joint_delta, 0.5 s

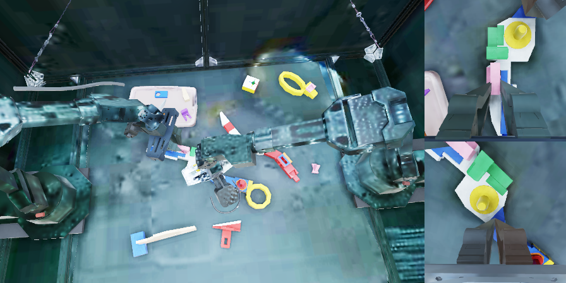R joints -5 33 -9 -1 64 -116, 43 22 26, 2 1 -100, 37 -93 -1, 0. L joints 28 9 33 -23 37 -118, 125 107 44, -11 -31 -94, -95 32 0, 11. Camera -168 27 795, 37 -3 -93, -9 -100 -1

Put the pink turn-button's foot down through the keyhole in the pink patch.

R500508509504493508500 L502514508487477518489
